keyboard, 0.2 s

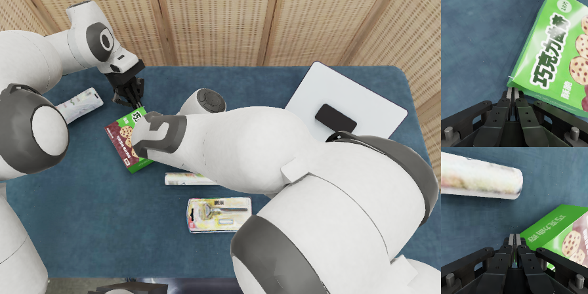R -157 817 323, -43 90 -1, -90 -43 -9, 1. L -266 816 484, 26 89 -38, -55 -18 -81, 1. Camera 855, 1 92 39, 100 -1 0

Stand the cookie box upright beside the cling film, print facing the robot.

R> a1 r5 w1 x1 L> d1 r4 s1 x1
